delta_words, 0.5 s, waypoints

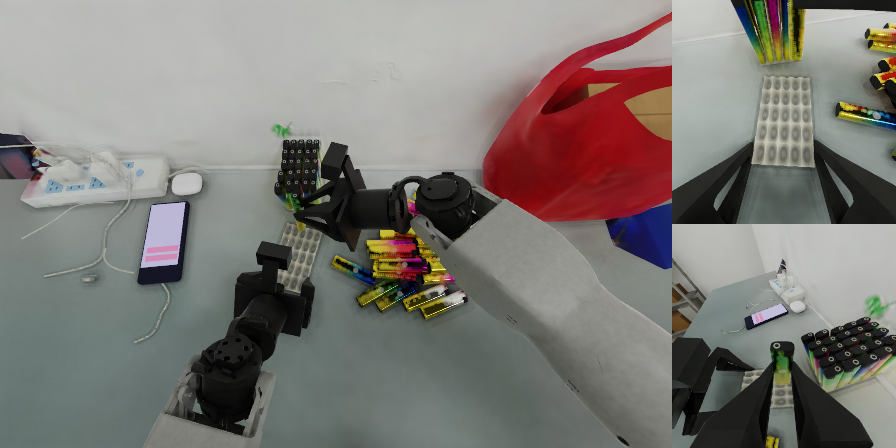R -53 428 227, -90 39 19, 28 20 94, 21. L -89 519 141, 13 70 70, 98 2 -21, 70. Camera 532, -1 90 43, 100 1 0

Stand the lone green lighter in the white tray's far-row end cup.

R left 10 down 22 away 8 tipnear 2 tipleft 7 close 11 L right 4 down 3 near 3 tipnear 1 tipright 1 close 5
